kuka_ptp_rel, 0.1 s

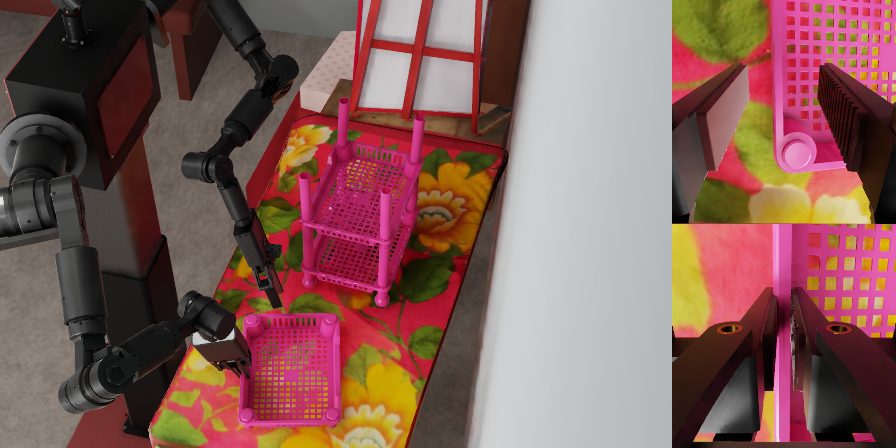R joints -77 40 49 -115 49 57 -39, 330 -268 44, 15 26 -95, 94 27 22, 7. L joints 22 106 -12 -69 -38 80 -124, 355 -89 113, 34 -13 -93, 25 -94 22, 43. Camera 875 -1471 1961, -18 65 -74, 96 26 0

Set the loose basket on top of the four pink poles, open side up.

R: PTP_REL {A1 0.43, A2 -0.14, A3 -0.55, A4 0.08, A5 0.00, A6 -0.19, A7 0.22}
R: GRIP(0.0)
L: PTP_REL {A1 -0.64, A2 -0.20, A3 0.54, A4 -0.43, A5 -0.67, A6 -0.09, A7 -0.34}
L: GRIP(42.2)
